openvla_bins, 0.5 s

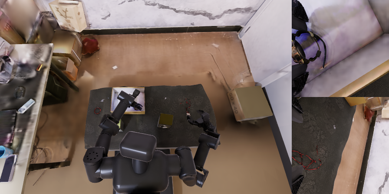R 396 132 1301, -36 -49 80, 90 -42 15, 82. L -89 98 1470, 25 30 92, 82 44 -36, 64. Camera 1437, 1 -35 -94

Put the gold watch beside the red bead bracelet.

128 128 128 128 128 128 255 102 110 79 138 145 141 177
